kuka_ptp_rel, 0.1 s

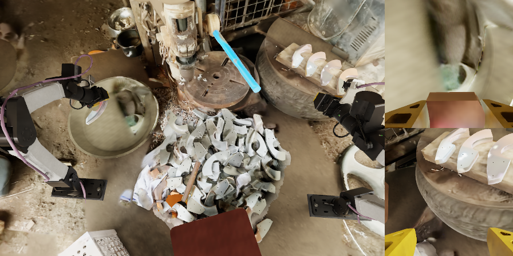R joints 17 64 41 -6 10 20, 350 -418 349, 87 10 -48, -1 -98 -21, 55. L joints 4 104 63 -29 14 -24, 390 482 188, 34 -23 -91, 36 -87 35, 39. Camera -81 0 1021, 39 7 -92, 7 -100 -4

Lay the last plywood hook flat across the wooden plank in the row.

R: PTP_REL {A1 3.19, A2 -1.94, A3 -1.79, A4 2.27, A5 -1.68, A6 1.27}
R: GRIP(55.7)
L: PTP_REL {A1 -0.86, A2 -4.63, A3 -3.57, A4 2.12, A5 4.30, A6 -4.10}
L: GRIP(0.0)
